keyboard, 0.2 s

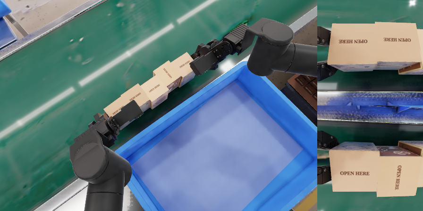R 129 764 404, -34 93 15, -58 -33 75, 29. L -169 759 176, -7 93 37, 58 34 -74, 30. Camera 844, 0 95 30, 100 0 0

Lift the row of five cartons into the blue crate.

R> r2 w1 x1 L> r1 x1
